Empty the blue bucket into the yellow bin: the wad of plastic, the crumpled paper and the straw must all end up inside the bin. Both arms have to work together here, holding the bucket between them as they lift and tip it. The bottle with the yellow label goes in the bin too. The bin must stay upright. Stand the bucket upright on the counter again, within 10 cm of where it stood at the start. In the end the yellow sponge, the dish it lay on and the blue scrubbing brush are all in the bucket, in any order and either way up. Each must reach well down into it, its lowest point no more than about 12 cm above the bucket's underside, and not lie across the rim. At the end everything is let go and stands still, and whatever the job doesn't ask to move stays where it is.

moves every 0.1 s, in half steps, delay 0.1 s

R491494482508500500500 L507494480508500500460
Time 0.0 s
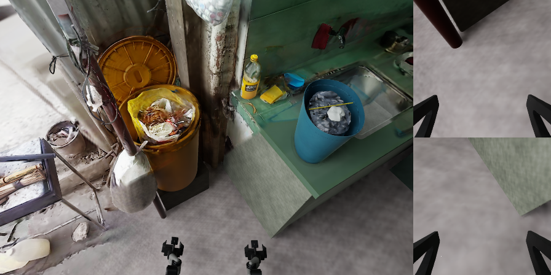C556 R577939330514565575598481498089e563886211 L441937335492565576598520493089e445886215

R485492462518500499500 L509486462518498499460
R478486441524502499500 L514484442524496497460
R476490427522504499500 L514484432526496495460
R476486437522504501500e462526415 L512478440524496495462e532524413
R474468431526504503500e451522405 L512464430526494495478e541520403
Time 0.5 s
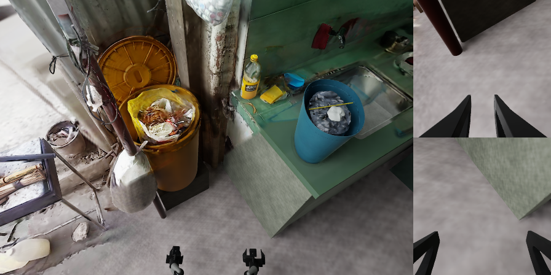C556 R572932321515550585598481494089e561891196 L446932324493550586598519498012e447891199

R470450417530506505500 L514444418532492493500
R469440407532508505500 L515434410534490493500
R475440407528510505500 L511438408530488493500
R481434410526510505500e441488400 L510430412528490493500e551488399
R482430414526510505500e437482406 L506426416526490493500e555482404
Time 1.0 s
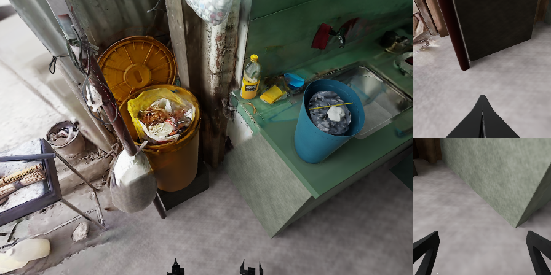C556 R566916302518525595598487485089e552892172 L450916304488526596599512509000e456892174

R486428414524510509500 L502424418526488489500
R488426416524510509500 L498422420526488491500
R494414440516508508500 L496412442518492493500
R495416466514504504500 L497408468516496498500
R492430488502496498500 L502424490504502500500e404430503
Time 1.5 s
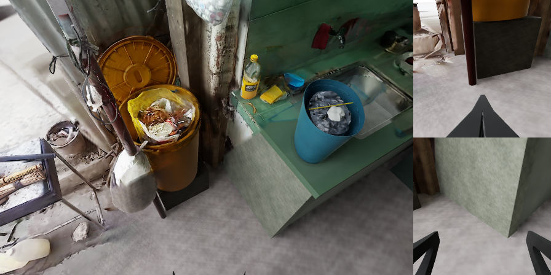C556 R563897284525507596597497475089e548885154 L450898286480508598598501520000e460885156

R498418500508500500500 L502414504508502504500
R500442498498502502500 L498430502502500502500
R502462496494502502500 L496454498496498500500
R502442500502502500500 L496432502504498500500
R502446496496502502500e502442498 L494438500498498500500e498444502
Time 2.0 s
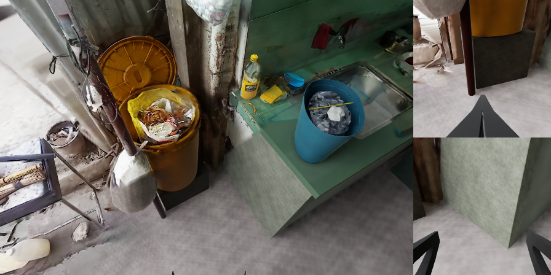C556 R562884284524505597597497476089e556872153 L451885286482506598598502518000e449872156

R504428500506502500500 L494420504506498502500
R502440498498502502500 L496432500502498500500
R502462496492502502500 L496454498496498500500
R504442500500502500500 L496434502504498500500
R502444496498502502500e502442498 L496440500498500500500e496442500
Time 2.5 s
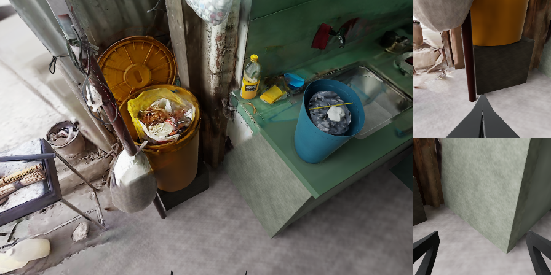C556 R562873284524505597597497476089e556861153 L451873286482505598598502518000e449861156

R502426500506502500500 L494424502506498500500
R504440498500502500500 L496434500502498500500
R502460496494502502500 L496456498496498500500
R502442500502502502500 L494436502502498502500
R502448496496502502500e502442498 L496440500498500500500e496442500
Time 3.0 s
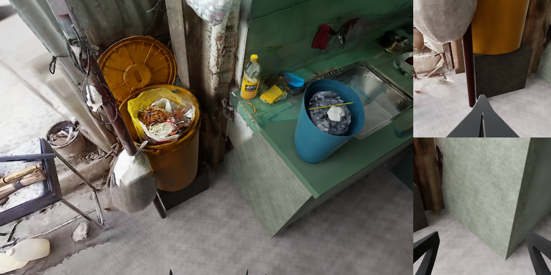C556 R562860284524504597597497476089e556849153 L451861286482505598598501518000e449849156

R502428500506502500500 L494422502506498502500
R502442498498502500500 L496434500500498500500
R502462496494502502500 L496456498494498500500
R502446500500502502500 L494434502504498502500
R502448496496500502500e502444498 L494438500500500500500e496444500
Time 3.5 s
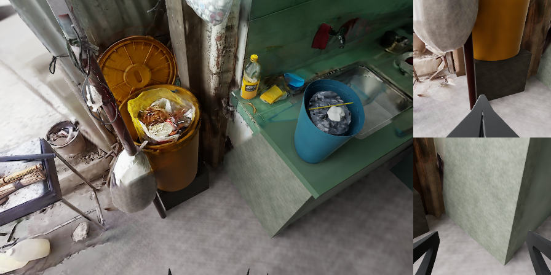C556 R562849284524504597597497476089e556837154 L451850286482506598598502518000e449837156

R502430500504502500500 L496420502508498502500
R502442498498502502500 L496434500502498500500
R502460496494502502500 L494454498496498500500
R502440500502502500500 L496436502504500500500
R502446496496502502500e502442498 L496442500498500500500
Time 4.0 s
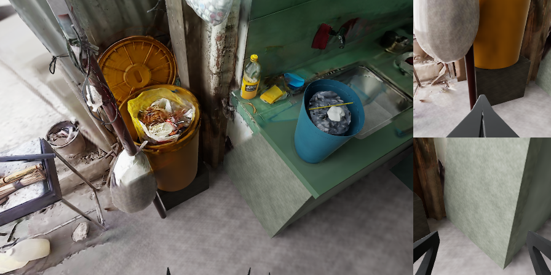C556 R562838284524505597597497476089e556826154 L451838286481505598598502519000e449826156

R502428500506502500500 L498424504506500500500
R502440498500502502500 L496434500500500500500
R502462496494502502500 L496456498494498500500
R502442500500502502500 L496434502504498502500
R502446496496502502500e502442498 L496436500500498500500e498442500
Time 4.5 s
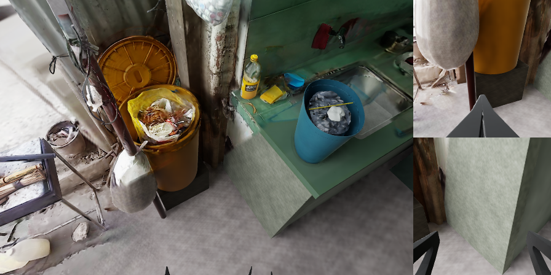C556 R562826284524504597597497476089e556814154 L451827286482506598598502518000e449814156

R502428500504502500500 L494420502508498502500
R502440498500502502500 L494434500502498500500
R502462496494502502500 L494456498494498500500
R502442500502500500500 L496438502502498502500
R502446496496500502500e504442498 L496440500498500500500e496444500
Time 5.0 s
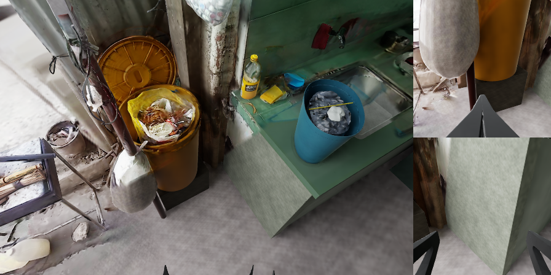C556 R563814284524504597597497476089e556803154 L451815286482506598598502518000e449803156

R502430500504502502500 L494424502506498502500
R500444498498502502500 L496434500502498500500
R502462496494502502500 L496454498496498500500
R504440500502502500500 L496434502504498500500
R502448496496502500500e502442498 L496440500498500500500e496442500
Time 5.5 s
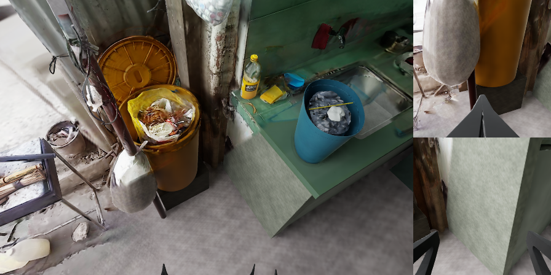C556 R562803284524504597597497476089e556791154 L451803286482505598598502518000e449791156

R502428500504502500500 L496422502506498500500
R504440498498502500500 L496434500502498500500
R502460496494502502500 L494454498496500500500
R502442500502502500500 L496436502504500502500
R504448496496502502500e502442498 L498442498498500500500e494442500
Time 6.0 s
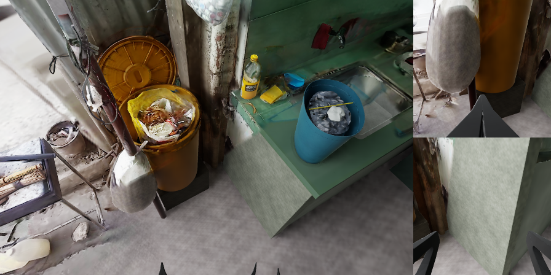C556 R562791284524505597597497476089e556780154 L450792286481505598598502519000e449780156

R504428500506502500500 L496424502506498502500
R502440498498502502500 L496434500500498500500
R502460496494502502500 L496454498494498500500
R504440500500502500500 L496434502504500500500
R504446496496502502500e502440498 L496438500498500500500e496442500
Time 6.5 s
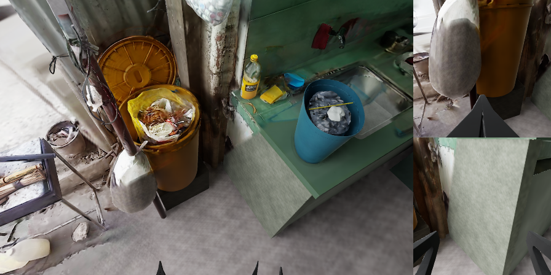C556 R562780284524504597597497476089e556768154 L450780286481505598598502519000e449768156

R502430500504502500500 L496422504506500500500
R502442498500502502500 L498436500500498500500
R504462496494502502500 L496456498496498500500
R502442500502502500500 L494434502504498502500
R500448496496500502500e502442498 L496440498498500500500e496444500
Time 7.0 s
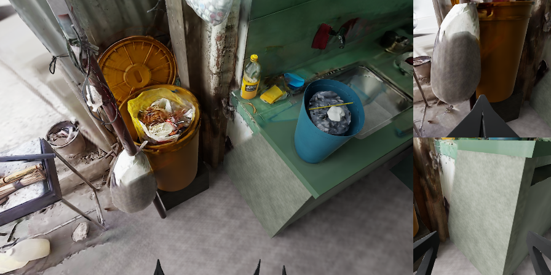C556 R562768284524504597597497476089e556757154 L450769286482505598598502518000e449757156

R504428500504502500500 L496422502506498502500
R502442498498502502500 L496434500502498500500
R502462496494502502500 L496454498496498500500
R504440500502502500500 L496436502502500500500
R504448496496502502500e502442498 L496442498498500500500
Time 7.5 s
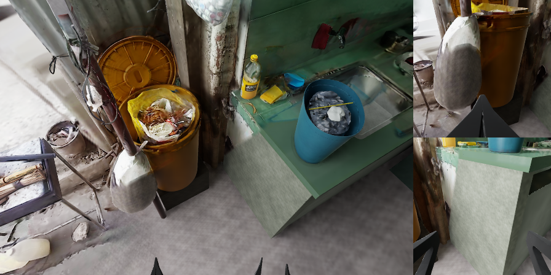C556 R562756284524504597597497476089e556745154 L450757286481505598598502519000e449745156

R502428500504502500500 L496424502506498500500
R502440498498502502500 L496434500500498500500
R504460496494502502500 L496454498496498500500
R504440498502502500500 L496434502504498502500
R502448496496502502500e502442498 L496440498498500500500e496444500
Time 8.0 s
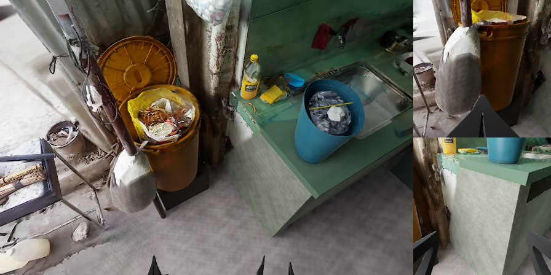C556 R562745284524504597597497476089e556734154 L450746286482505598598502518000e449734156

R502466496 L496460498
R502486496 L496476498
R502494496 L496486500
R502500496 L496492500
L496492500
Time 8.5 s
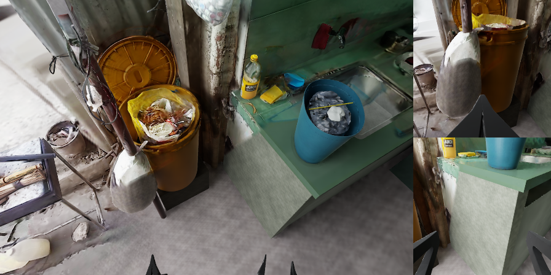C556 R563740284524505597597497476089e556728154 L450740286481506598598501518000e449728156

R500496498 L498494498
R500496498 L498494498
R500496498 L500494500
R500496498 L500494500
R500496498 L500494500
R500496498 L500496500
R500496498 L500496500
R500496498 L500496500
R500496498 L500496500
R500496498 L500496500
R500496498 L500496500
R500496498 L500496500
R500496498 L500496500
R500496498 L500496500
R500496498 L500496500
R500496498 L500496500
R500496498 L500496500
R500496498 L500496500
R500496498 L500496500
R500496498 L500496500
R510498502504496496500 L516498506506508502500
R520498503508494490500 L532496511510516502500
R530496505514490484500e478502497 L554502516514526504500e520506505
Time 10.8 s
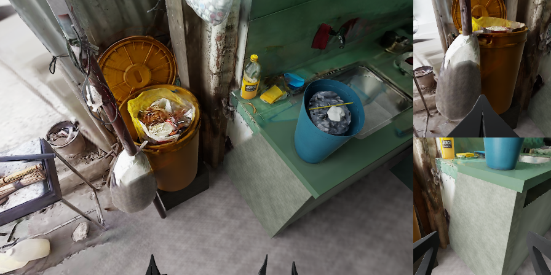C556 R564739284525503597597496475089e556728154 L451739286484503599599501516000e448728157

R532504505513486480500e474504499 L567502520518532505500e524510511
R542502501515488480500 L567504520520532505500
R538504503513486480500 L565500522522532507500
R536500505513486478500e510504516 L569500522522534507500
R534494509515486478500e513506524 L571500522520534505500
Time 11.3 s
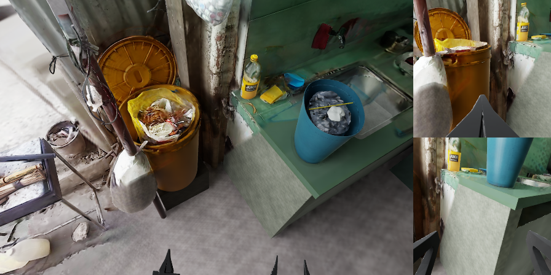C556 R574740284514488598597483484089e556729154 L467739291510485598599505490000e448730162

R538494507517486480500 L571500522520534507500
R538496509517484478500 L571498520522534507500
R538494509515486478500 L571498520522534507500
R536494509515486478500 L571496520522534507500
R538490507515484476500 L573494520520534507500
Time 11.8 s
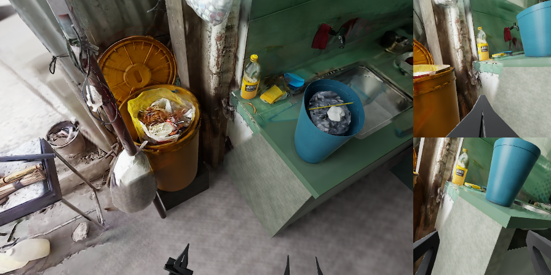C556 R584740285500473596594468491089e562730162 L484739295539468586592514463000e445733176

R542492505513486476500 L575492520520534507500
R542486501513488476500 L576488516520534509500
R542486499513488474500 L576488516520534509500
R528488499507490482500 L552488511512522506500
R526486499505492482500 L552488509510520508500
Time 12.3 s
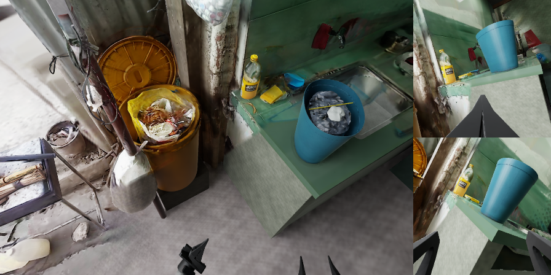C556 R595739285486464592587451494089e572729171 L501737299563459566578527443000e445734193

R532482491509490476500 L568490500512526510500
R534488493507494478500 L560490502512524508500
R530484493505494478500 L558482504510522510500
R530482487505492474500 L570482498510524512500
R534484485503494474500 L570484496508524512500
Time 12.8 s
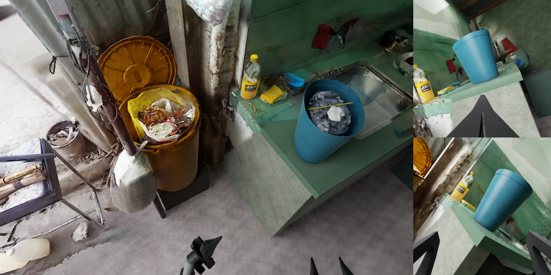C556 R602736283476461589579439494089e578726177 L514735300576459549564537433000e447733204

R534478485501496474500 L566482496506522514500
R531478479501496472500 L570480492506522516500
R539478475499496470500 L578478490506522516500
R535476473499498472500 L576472488504520516500
R535472469497502472500 L574468484502518518500
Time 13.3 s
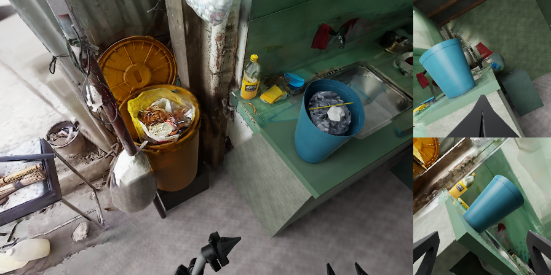C556 R613730278468465588565424493089e585722179 L531730298588466532546548425000e448731211

R533474465497502472500 L572466482502516518500
R515492476493498480500 L546480487502512512500
R515490476494500482500 L544480485500510514500
R527482465493504476500 L557474480498512518500
R533476459493506472500 L569460472501514520500
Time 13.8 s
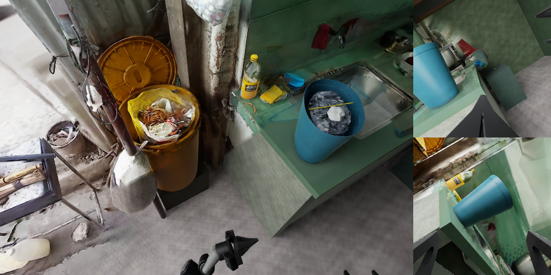C556 R621723271466471590550414491089e588719176 L545724295595477522531552421000e449729215

R513488476494500482500e513478476 L544478487500508514500
R513490474494500482500e513478476 L544478485500508512500
R523482467493504478500 L556476481498512518500
R533472463495506476500 L565462472500514518500
R515484478494502482500 L544464487504508512500
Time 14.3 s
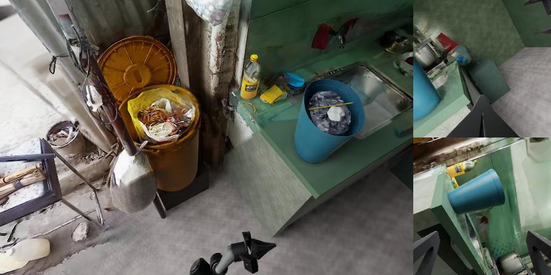C556 R629717264467480592533406491089e590716170 L558718290599491514517554417000e449727218

R512492480494500484500 L536478489502506510500
R513494478494502484500 L536486487500508512500
R513490480494500486500 L536482485500508510500
R512496484494500488500 L530476491502506506500
R510500486494500490500 L524484491500506506500
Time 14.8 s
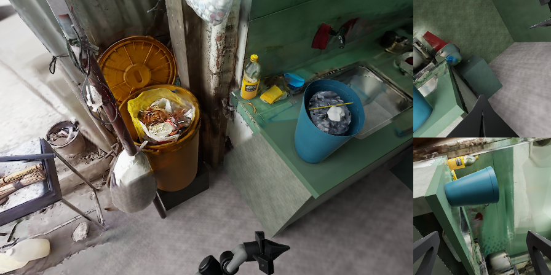C556 R633712259468484593522403491089e590714168 L566713287600499509508555417000e452725223

R506498490496500492500 L520490490500504506500
R504500490496500492500 L518492492500504506500
R504502490494500492500 L518490492500504506500
R506500490494500492500 L518490494502504506500
R506502490494500492500 L518490492502504504500
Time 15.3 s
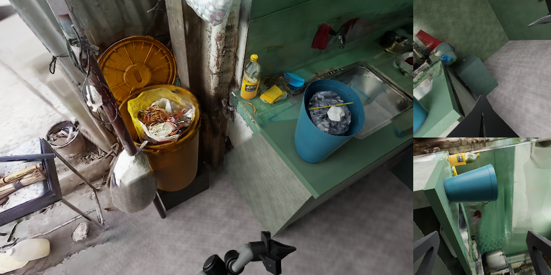C556 R635711257469487594517402492089e591713168 L570711286600503507504555416000e454724225

R504502492496498494500 L514492494
R500506496 L508498496
R498506498 L504502498
R496504500 L504502498
R496504500 L504502496
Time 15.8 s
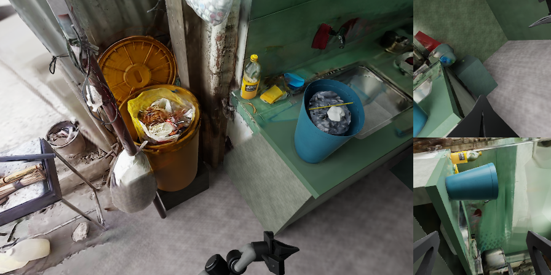C556 R637710255469488594515401492089e591712168 L571710286600504506503555417000e455723226

R496504500 L504502496
R498504498 L504500498
hold
hold
hold
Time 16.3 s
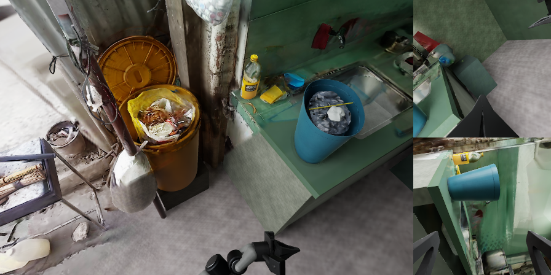C556 R636711255468489594515401494089e591712168 L572710285600504505502556417000e455723227

hold
B504497502
B508495504
B513492505
B516490505
B517490506
B517490506
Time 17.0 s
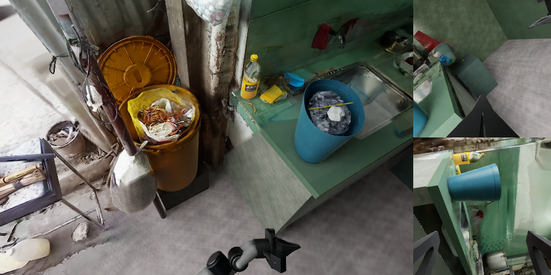C556 R637711259467490594514401494089e593712171 L573710288600504506502556417000e456723229

B517490506
B516489506
B517489506
B517489505
B517489505
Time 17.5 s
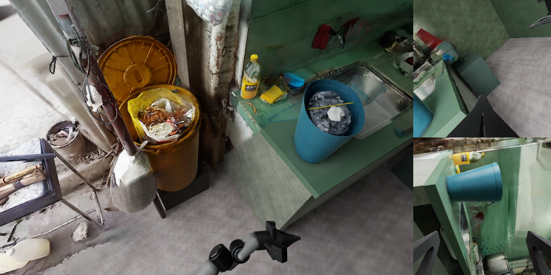C556 R639711266466490593515401494089e597712178 L574710295600504507504556417000e459723233

B517490506
B517490506
B517490506
B517489506
B516489506
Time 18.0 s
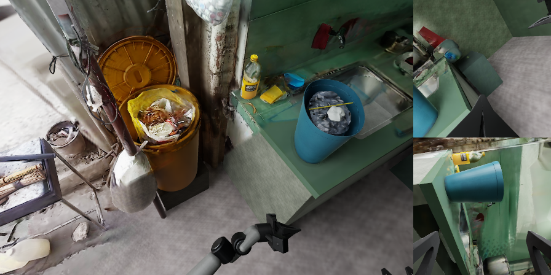C556 R641711274464490593515401495089e600712185 L576710301600504509505556417000e461723238

B516489505
B516489505
B517490506
B517490506
B517490506
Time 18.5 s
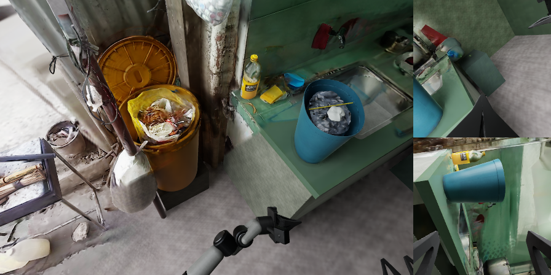C556 R643711281463490592515401495089e603712191 L577710307599504510506556417000e464723243

B517489506
B517489506
B517489506
B517489506
B517490505
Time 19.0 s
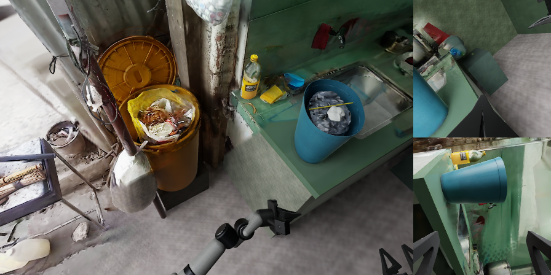C556 R645711289462490592515401495089e606712198 L579710314599504512508556417000e466723247

B516490505
B516490506
B516489506
B517489506
B517489506
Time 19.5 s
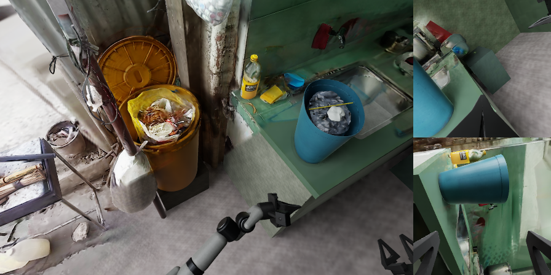C556 R647711296460490591515401495089e609712205 L580710320599504514509556417000e468723252

B517489506
B517489506
B517490505
B517490505
B517490506
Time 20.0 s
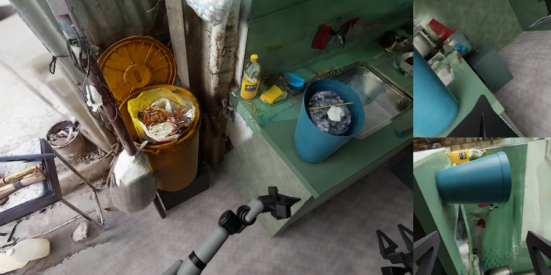C556 R648711304459490590515401496089e612712212 L581710327599504515510556417000e471723257

B517489506
B516489506
B516489506
B516489506
B517490505
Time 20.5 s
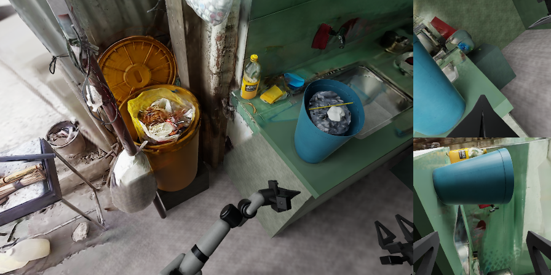C556 R650711311457490590515401496089e615712219 L582710333598504517511556418000e473723261

B517490505
B517490506
B517489506
B517489506
B517489506
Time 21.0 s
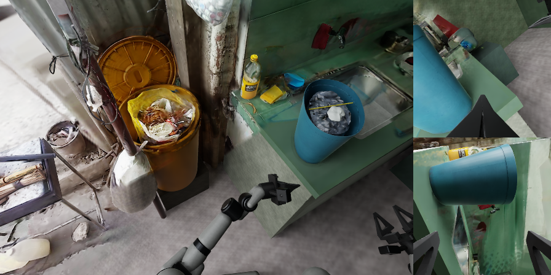C556 R651711319456490589515401496089e618712226 L583710340598504518513556418000e475723266

B517489506
B516489505
B516489505
B516489506
B517490506
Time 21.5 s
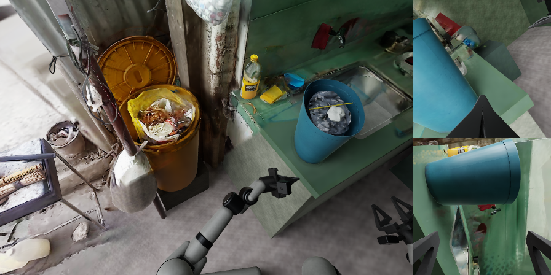C556 R652711326455490588515401496089e621712233 L584710346598504520514556418000e477723271

B517490506
B517490506
B517489506
B516489506
B516489506
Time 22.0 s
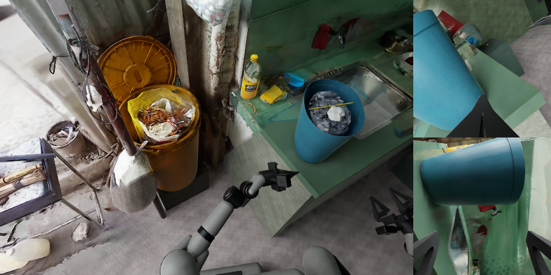C556 R653711334453490588515401497089e623712240 L585710353598504521515556418000e479723276

B516489505
B517489505
B517489506
B517489506
B517490506
